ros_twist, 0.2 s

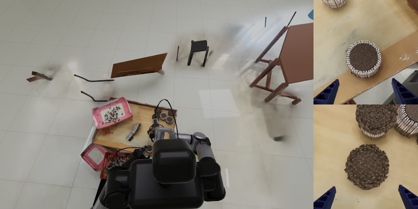R 374 20 82, 49 7 -87, 12 -99 -1, 87. L 186 112 82, 50 -44 -75, -66 -75 -1, 75. Camera 27 40 1240, 45 -3 -89, -5 -100 1

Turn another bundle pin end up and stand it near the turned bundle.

right_twist: {linear: {x: 0.002, y: 0.000, z: 0.002}, angular: {x: -0.01, y: -0.01, z: 0.01}}
right_gripper: {position: 0.088}
left_twist: {linear: {x: 0.002, y: -0.001, z: 0.001}, angular: {x: 0.00, y: 0.00, z: 0.00}}
left_gripper: {position: 0.076}
